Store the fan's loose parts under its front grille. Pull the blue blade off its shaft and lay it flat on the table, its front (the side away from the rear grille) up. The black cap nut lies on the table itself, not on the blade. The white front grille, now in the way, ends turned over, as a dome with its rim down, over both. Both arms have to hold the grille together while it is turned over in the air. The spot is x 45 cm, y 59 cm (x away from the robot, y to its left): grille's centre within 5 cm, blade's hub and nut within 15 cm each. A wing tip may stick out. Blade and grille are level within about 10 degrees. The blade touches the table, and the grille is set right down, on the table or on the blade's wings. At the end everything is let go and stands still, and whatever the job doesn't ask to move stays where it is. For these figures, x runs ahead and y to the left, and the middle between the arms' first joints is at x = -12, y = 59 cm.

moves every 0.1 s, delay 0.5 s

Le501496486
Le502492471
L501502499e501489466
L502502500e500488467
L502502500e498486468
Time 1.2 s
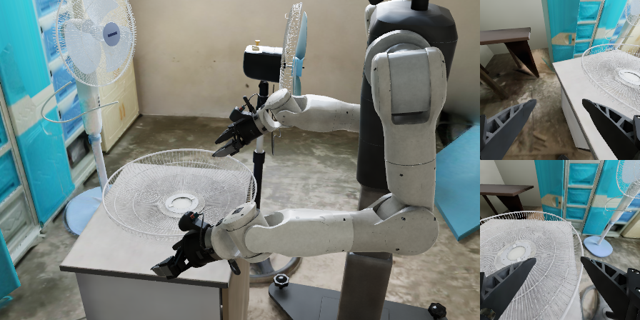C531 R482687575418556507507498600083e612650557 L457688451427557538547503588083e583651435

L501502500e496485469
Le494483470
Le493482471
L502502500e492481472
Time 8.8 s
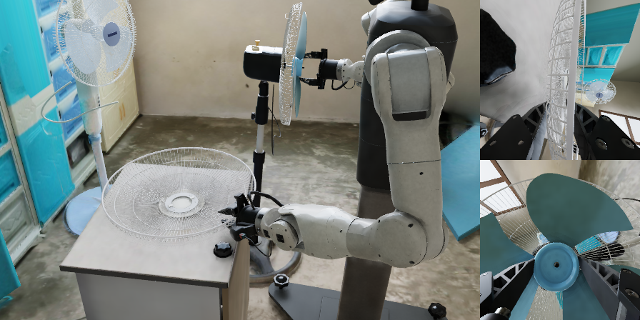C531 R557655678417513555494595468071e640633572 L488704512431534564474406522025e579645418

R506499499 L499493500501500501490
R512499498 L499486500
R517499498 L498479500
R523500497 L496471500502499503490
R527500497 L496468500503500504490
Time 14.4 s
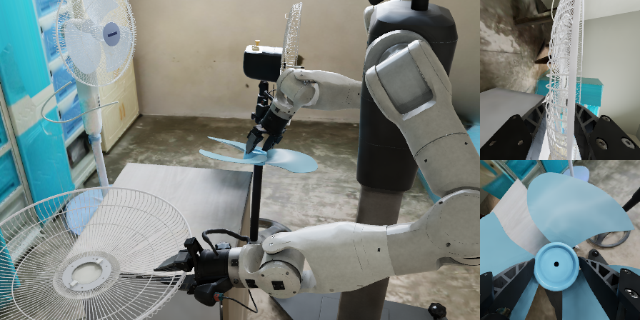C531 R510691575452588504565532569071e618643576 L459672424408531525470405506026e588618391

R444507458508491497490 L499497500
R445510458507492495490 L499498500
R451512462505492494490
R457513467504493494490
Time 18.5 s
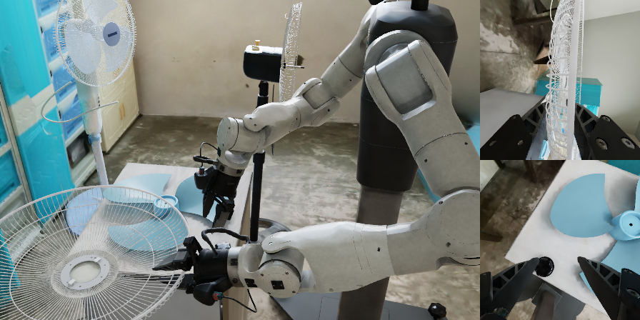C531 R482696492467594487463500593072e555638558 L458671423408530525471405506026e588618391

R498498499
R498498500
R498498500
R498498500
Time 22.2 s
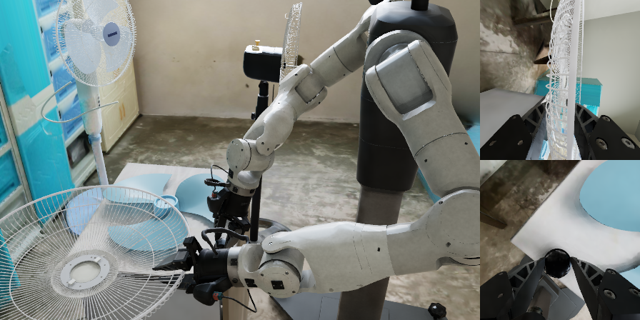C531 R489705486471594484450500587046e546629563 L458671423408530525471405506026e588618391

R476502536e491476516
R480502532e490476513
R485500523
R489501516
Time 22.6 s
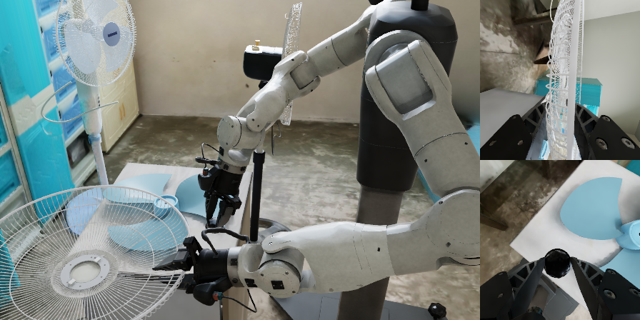C531 R482696495471594482450501586046e542621571 L458671423408530525471405506026e588618391

R496501506
R498500504e497493501
Re497494500
hold
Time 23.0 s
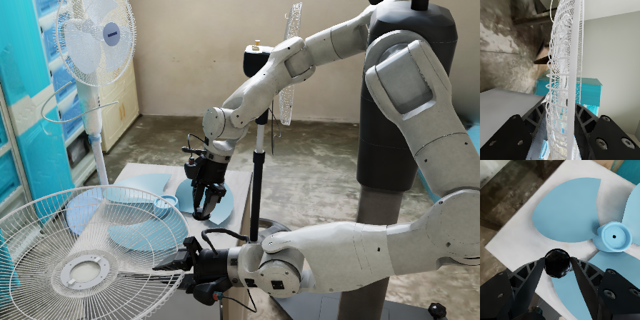C531 R473697509471594482450501586046e540614577 L458671423408530525471405506026e588618391

hold
hold
R501507499
R501514497
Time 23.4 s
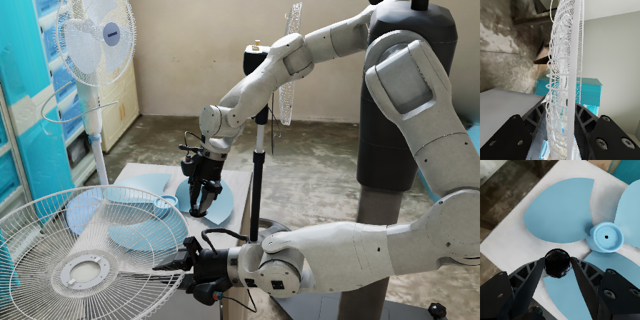C531 R472697511470594483450500587046e539612578 L458671423408530525471405506026e588618391

R502522498
R502526499
R502525501e498502491
R501522501e497501491
R500514502
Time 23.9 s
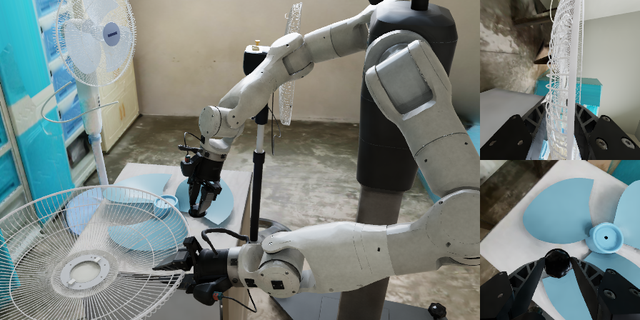C531 R471698511470594483450500587046e539612577 L458671423408530525471405506026e588618391

R500509501
R501504500500500500515
R500501500500501500515
R500501500500501500512
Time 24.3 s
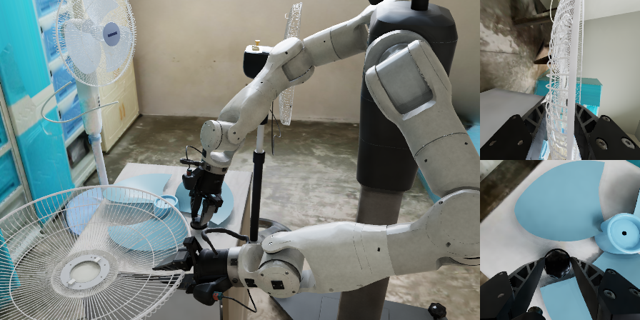C531 R472708510470594482450500587046e538614573 L458671423408530525471405506026e588618391

hold
hold
hold
hold
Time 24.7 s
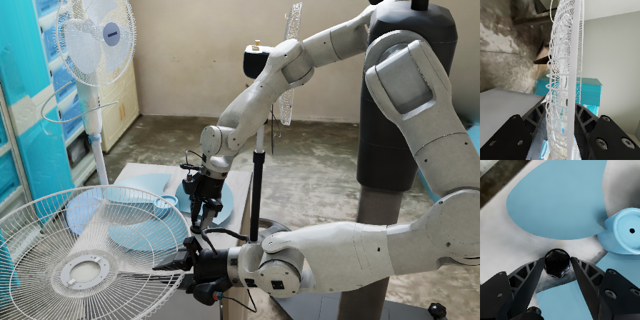C531 R472711511470594483450500587052e538615572 L458671423408530525471405506026e588618391

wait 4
R500491500
R500483500 L500500501
R500469500 L500500500
R500459500501499499500
R498451498496500506500 L501500506
R497448497492501512500 L502500513
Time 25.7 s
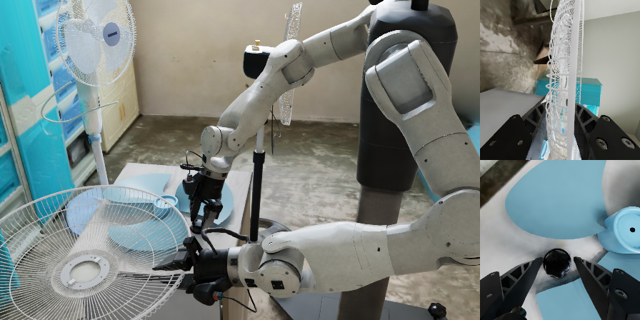C531 R472711511470594483451500587059e538615572 L458671423408530525471405506026e588618391

R502451499494500508493e508482528 L503500526
R501450496496499505493 L504501535500502500490
R498448497499501505493 L506500547
R498448497501502504500 L506499554
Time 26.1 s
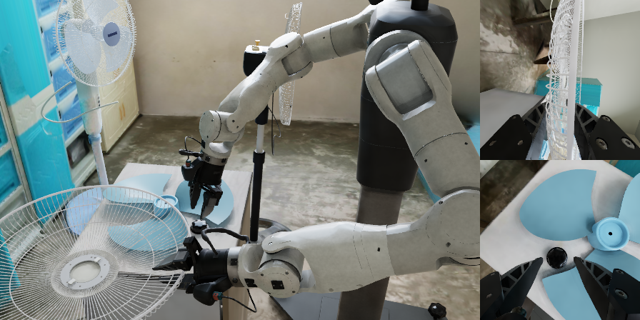C531 R472698511469594483452500587059e538610577 L458671424408530524471405507026e588618391

R497450495502501503500 L507498560501502500490
R495452496504502503500 L507497562500503500490
R494455494506502503500 L507498563
R493457493507502503500 L507498564501502500490
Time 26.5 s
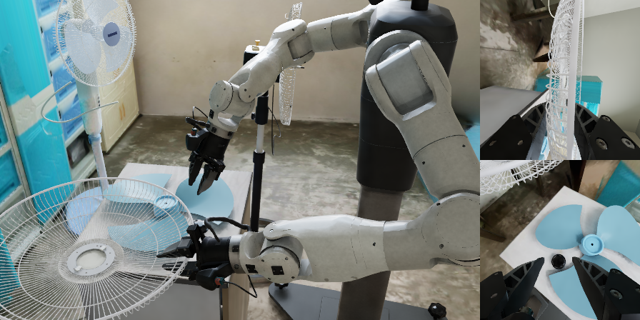C531 R471678511459589478453501588053e540603587 L460671434408530525471404508026e587621393

R491463494508503503500e485467482 L507497564501503501490
R490468495509503503500e486464480 L506497562
R488474497510502503500 L506497563500502500490
R487478497511502504500 L507497564
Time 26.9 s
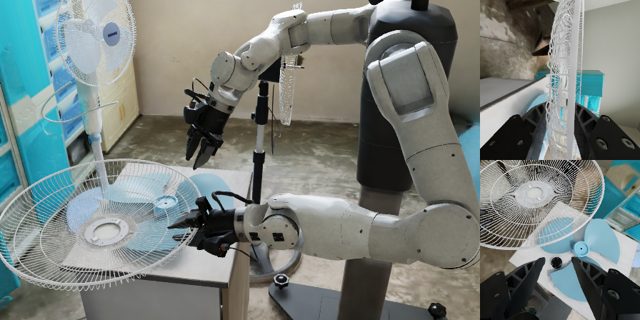C531 R470658510456588484457495590050e538595587 L462671458409530527471405509026e584629398

R489486498511502504500 L507498562500502500490
R491491497511501504500e494469474 L507499561500503500490
R492499500512500503500e495469474 L507499562
R490502504514499504500 L507499563499502500490
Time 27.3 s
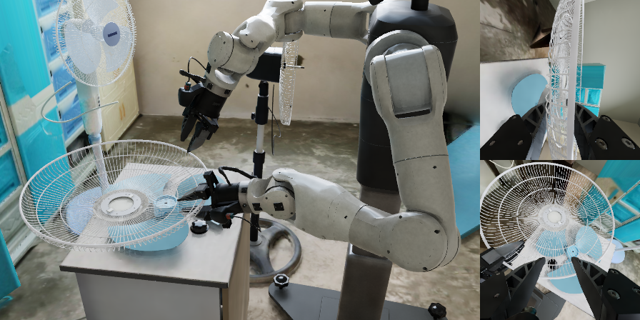C531 R467644507453588496461483591050e532584579 L465670484409530529472405510026e579639409

R493512506512499503500 L508499563
R495518506512498503500e498492480 L508499562500502500490
R496525509512498504500e498493478 L507500559500503500490
R495527512513499505500 L507500557
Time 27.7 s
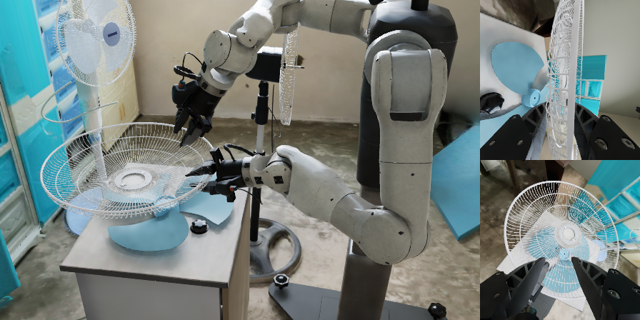C531 R463639506449585511464468588050e528575569 L468669509410530531472405512026e572647425

R496527512513502505500 L506499545499501500490e501500541
R498525509514503506500 L506499536e504499533
R499520506512503505500e500504469 L504501525499501500490
R499516505509503504500e501500472 L503500520
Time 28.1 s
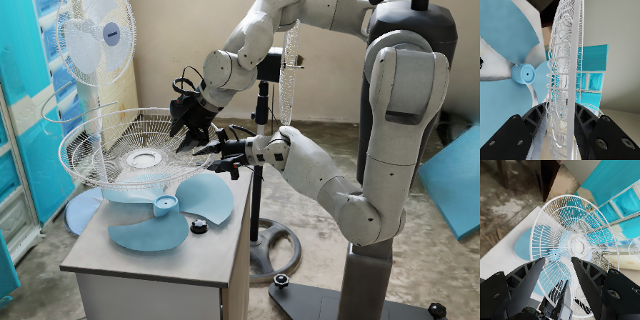C531 R461645507444579524465451580050e527572559 L471669534411530533473405513026e567652443

R496506506506501504500 L503497515
R498505505504501502500 L503497511e507499511
R499503502 L503497507e507500508
Re501496495 L503498505
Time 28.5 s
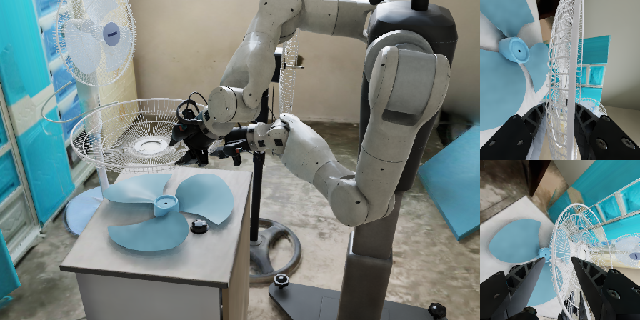C531 R460655511440569540471435570050e526575550 L473669551411530534473405514026e566652458

Re501495497 L502499504
R499498502 L502498504
L503497504
L503496504
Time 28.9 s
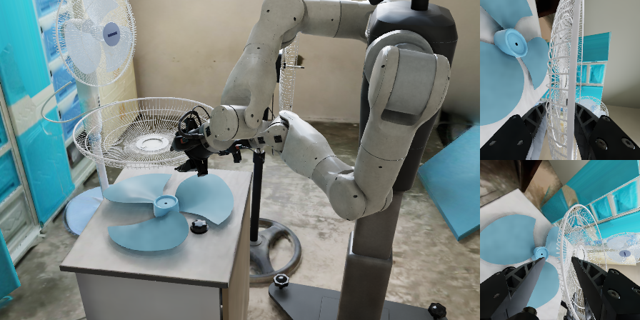C531 R459658512438563546476428565050e526576543 L473669555411530535473405515026e566651463

L502496504
L502496504
L503496504
L502496504
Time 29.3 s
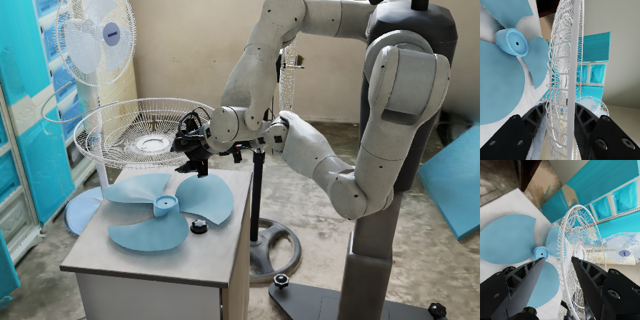C531 R459659513438563547476428565050e526576541 L473670555411531534473405515026e567651463

L502496504
L503496504
L503496504
R494507504 L502496504
R488513508501501501500 L502497504
R484517513 L503497504
R484518512 L503497504
R483518514 L502497504
R482519515 L502496504
R484517514 L503497504
R486514512 L503497504
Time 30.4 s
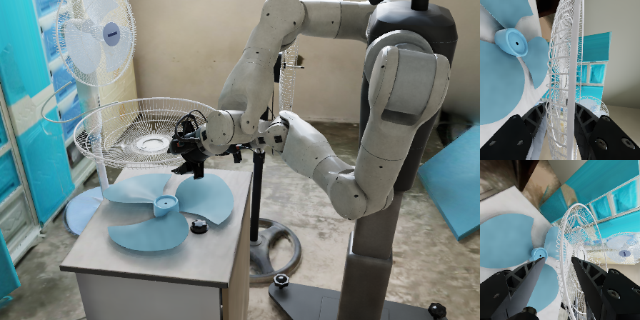C531 R456662515437562547477427565050e526578541 L473670555411531534473405515026e567651463

R490510507501501500487e501517502 L502497504
R494507505501501500487e501516504 L502497504
R499506502499501499460 L503497504
R500502501499500499461 L503496504
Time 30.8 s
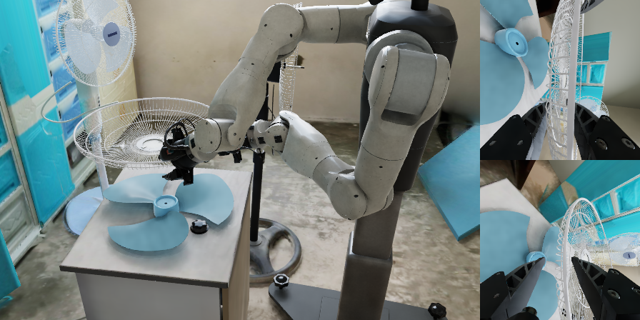C531 R449669521437562547477427565050e526584541 L473670555411531534473405515026e567651463

R500501499500500500475 L503495505
R501501498500500500482 L502493505
R501501498500500500482 L502493505
R501501499499500499483 L503493506
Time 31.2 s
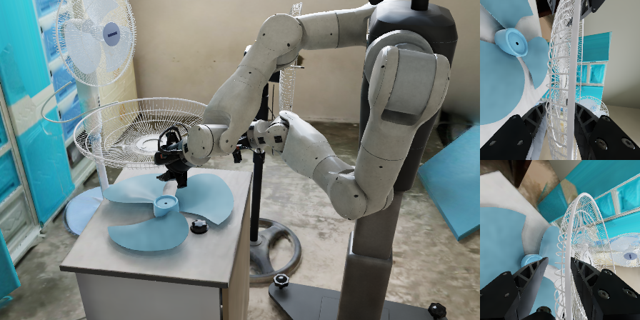C531 R445673524438561548477426564032e526590541 L473670555411531534473405515026e567651463

R501501499 L503493506
R501501498 L502493505
R501502498 L502493505
R501502498 L503493505
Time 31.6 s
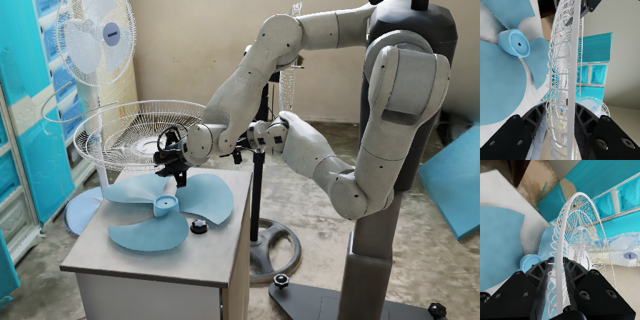C531 R445673524438561549478426564018e526590542 L473671555411532534472405515026e567651463

R501501498 L503493505
R501501498 L502493506
R501502498 L502493505
R501502498 L503493505
R501501498 L503493505
R501501498 L502493505
R501502498 L502493505
R501502498 L503493505
R501501498 L503493505
R499496497497500501490 L499495501498501503490
R496490495495500502490 L496497496496502504490
R492479491490500504490 L492493492491502506490
R490471487486500505490 L490490488487501507490
R489462487484501507490e498483527 L488485486484501508490
R488458487482501508490e500485531 L487484484482502509490
R490458489481501508490 L487483484483502509490
R492459490482501507490 L488483484483501509490e489498491
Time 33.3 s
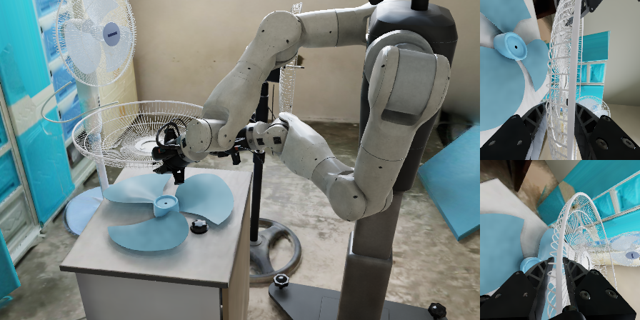C531 R443670523436562545480430568018e526587544 L472670553411530534476405520026e565651461

R494459491482501508490 L489483483483501509490e490497490
R495458491481501509490 L489482482483501509490
R497460493482500508490e507497530 L490481483483501510490
R499462495483500508490e508502529 L492481484483501510490
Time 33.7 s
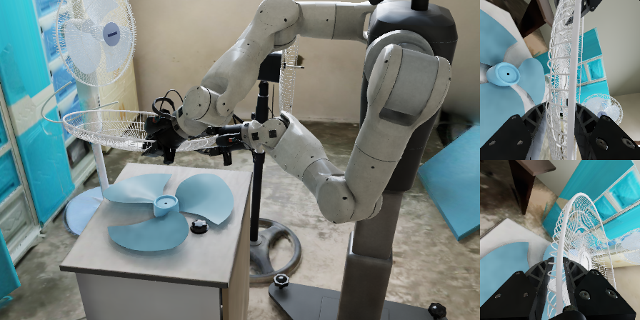C531 R438654518429564531488447584018e526580555 L467665547408527529487411544026e559650457

R501463497481501508490 L493481484483502509490
R502462498481501509490 L493480484483502509490
R503463499481500509490 L493479484483501510490
R504466500482500508490 L494480485483501509490
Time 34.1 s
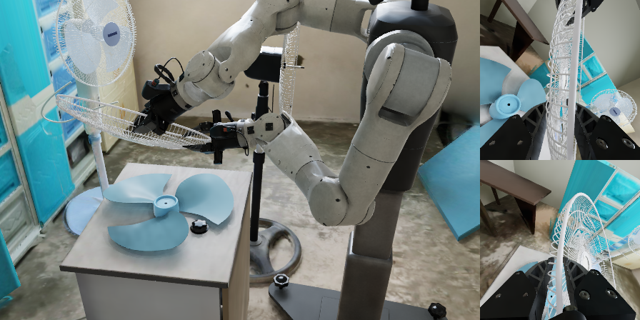C531 R434636516421560516496470595018e528574566 L461659539405522524500425566026e553649451

R506468504482500508490 L496480486482501509490
R507468504481500509490e515515528 L496480486482501510490
R508472507481500509490e516519527 L497481488482501509490
R509476507481499508490 L498483488482501508490
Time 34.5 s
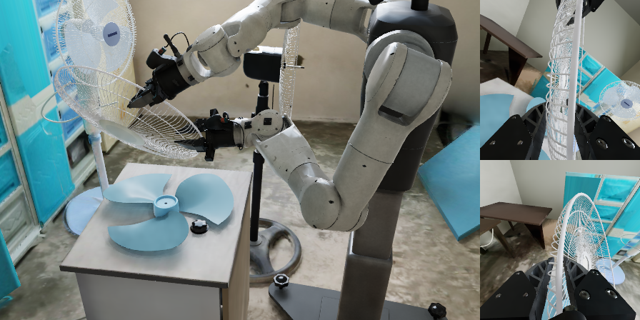C531 R434620516414551503501496600018e532574578 L458652531404515522511446584026e548647445

R510480509482499508490 L499484490483501508490
R511482509482499508490 L499485490483501509490
R512487511481500508490 L500488491483501509490
R513490511481500508490 L501490491482501509490
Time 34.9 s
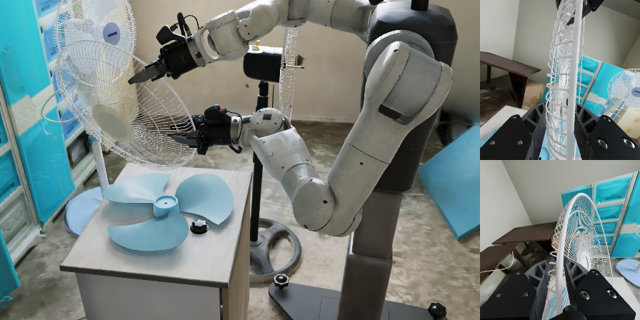C531 R435607519408538492501523597018e538577589 L455644525402507520518473595026e543643438

R514497512482499508490 L502494492482501508490
R514501512483499508490e522528514 L503497493483500508490
R515508513482500508490e523531512 L504501494483501507490
R516512514480500508490 L505503494482501508490
